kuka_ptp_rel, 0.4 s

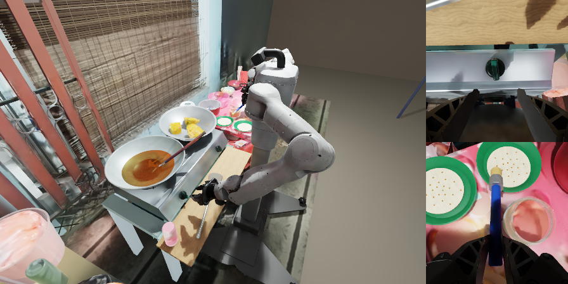R joints 20 0 -60 -64 33 -15 56, 272 -562 317, 18 29 -94, 88 -48 2, 15. L joints -5 48 61 -114 131 13 6, 201 420 329, 82 -4 -58, 6 100 1, 56. Camera -119 907 1103, 33 -71 -62, -91 -42 0

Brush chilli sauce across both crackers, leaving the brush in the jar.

R: PTP_REL {A1 15.46, A2 -11.34, A3 -7.35, A4 3.50, A5 -10.65, A6 4.84, A7 10.05}
R: GRIP(0.0)
L: GRIP(55.6)
